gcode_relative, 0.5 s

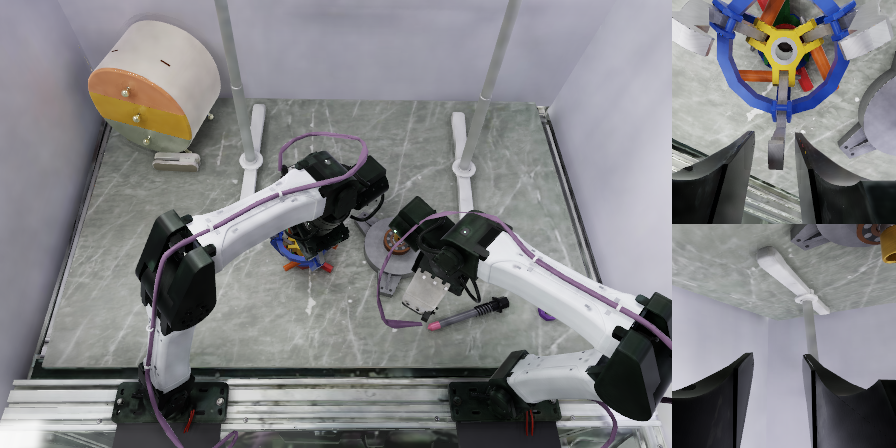R 255 -212 175, 45 -25 -86, 51 86 2, 41. L 253 48 141, 30 23 -93, 52 -85 -4, 34. Camera -175 42 954, 51 -4 -86, -1 -100 4

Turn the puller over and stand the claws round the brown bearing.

T1 G91 G1 X0.0 Y0.0 Z0.0 A0.0 B0.0 C0.0 S41.6
T2 G91 G1 X-0.6 Y0.1 Z-13.2 A-0.3 B-0.1 C0.1 S35.4
